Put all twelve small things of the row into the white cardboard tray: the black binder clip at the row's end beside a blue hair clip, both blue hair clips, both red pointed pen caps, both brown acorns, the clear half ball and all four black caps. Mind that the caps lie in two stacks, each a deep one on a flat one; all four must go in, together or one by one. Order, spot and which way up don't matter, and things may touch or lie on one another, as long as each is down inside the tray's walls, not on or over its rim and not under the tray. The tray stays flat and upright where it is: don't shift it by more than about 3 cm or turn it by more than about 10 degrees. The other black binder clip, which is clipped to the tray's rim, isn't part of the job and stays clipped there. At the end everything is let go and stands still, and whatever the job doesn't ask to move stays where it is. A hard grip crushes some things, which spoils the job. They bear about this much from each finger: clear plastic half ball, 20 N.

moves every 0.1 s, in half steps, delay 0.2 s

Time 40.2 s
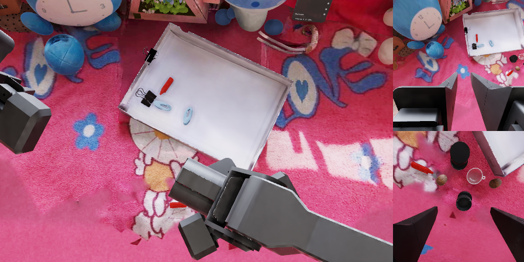C576 R518664250500600500590500545081 L442617293524590536581502441021

R502530500500500500492
R502530500500500500492
R504532502500500500492
R504522502500500500492
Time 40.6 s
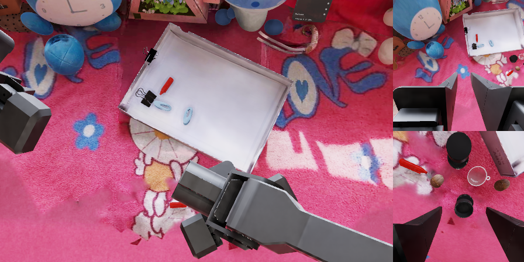C576 R518670250500600500590500544067 L442617293524590536581502441021

R502514500
R500512498500500498494
R500508498500500498492
R502504500500500500492
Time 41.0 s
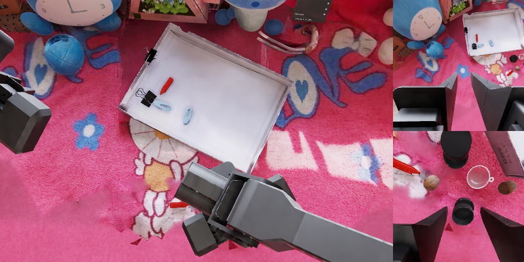C576 R519674251500600500590500544054 L442617293524590536581502441021

R500502500500500500492
R500500498500500500492
R500500500500500500492
R500500500500500500492
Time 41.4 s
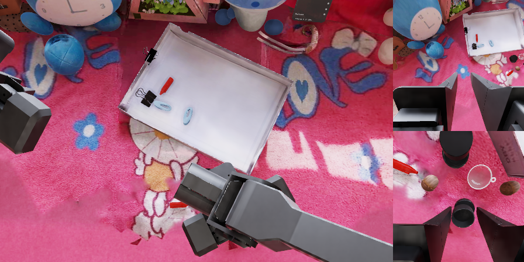C576 R519675251500600500590500545037 L442617293524590536581502441021

R502500498498500500495
R500500500500500500492
R500500500500500500495
R500500500500500500495
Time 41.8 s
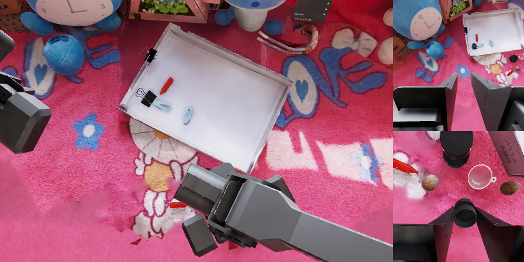C576 R519675251500600500590500544030 L442617293524590536581502441021

R500482500500500500492
R500464500500500500495
R499444512500484500495
R504436524500468500495
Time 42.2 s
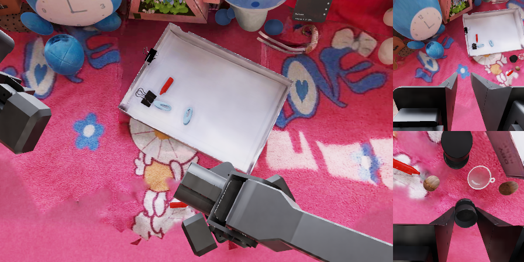C576 R518673251500600500590500544028 L442617293524590536581502441021

R508432547502460500506
R512434563502460500500
R513436573502460500500
R515440575502458498500
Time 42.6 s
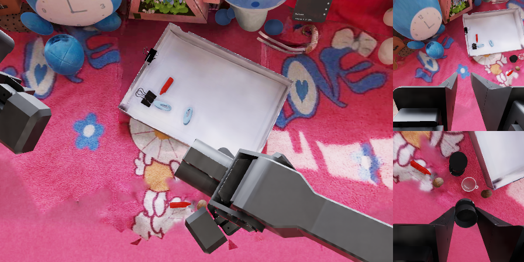C576 R520660257500600500579500562028 L442617293524590536581502441021

R508464545500474500500
R501488516500492500500
hold
hold
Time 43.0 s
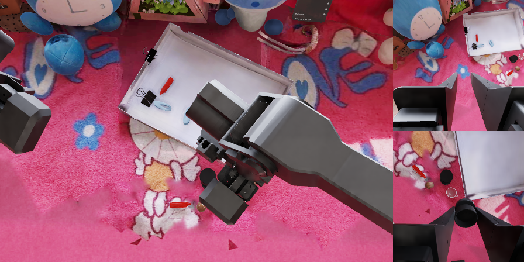C576 R522651269500600500563500578028 L442617293524590536581502441021

hold
hold
R501512512500498500500
R500540540500490500500
R504576570502482500500
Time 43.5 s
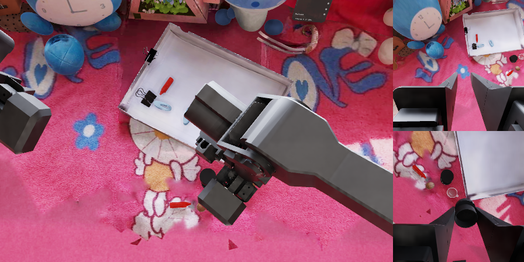C576 R522651269500600500563500577028 L442617293524590536581502441021

R512596585502476500500
R519592579502478498500
R517564553500484498500
R508528521500494500500
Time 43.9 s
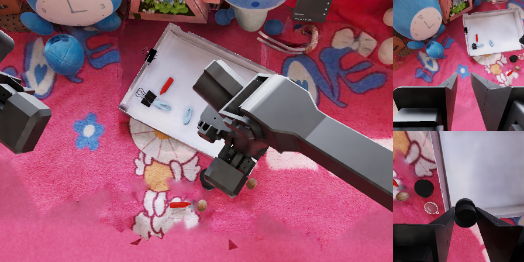C576 R523664280500600501555500583028 L442617293524590536581502441021

R500506504
hold
hold
hold
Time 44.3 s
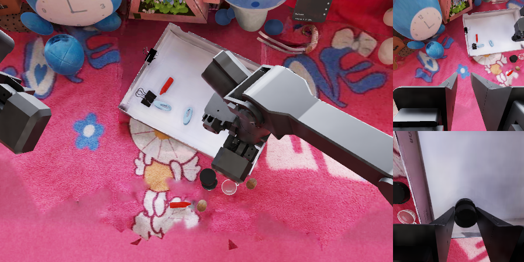C576 R525672287500600501549499587028 L442617293524590536581502441021

R500506498
R500512500
R500510500500500500515
R500504500500500498515
R500480500500500500509
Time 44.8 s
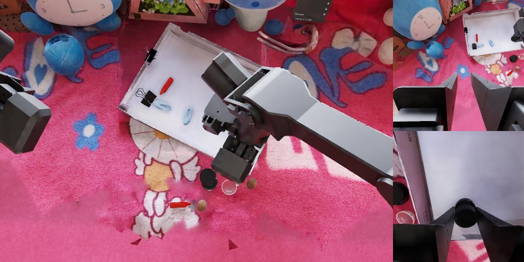C576 R525673287500600501549499587031 L442617293524590536581502441021

R500460502
R485442487500484500492
R471434472500468500495
R454432452500458500493
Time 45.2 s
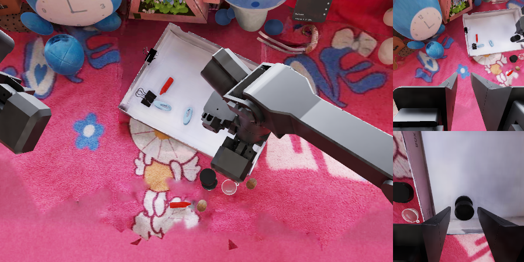C576 R525669287500600501548499588040 L442617293524590536581502441021

R443434443500458500500
R462462461500476500500
R487486487500492500500
R504502502
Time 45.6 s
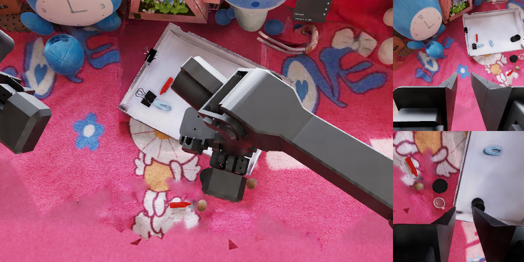C576 R516656278500600500524500597029 L442617293524590536581502442021

hold
hold
hold
hold
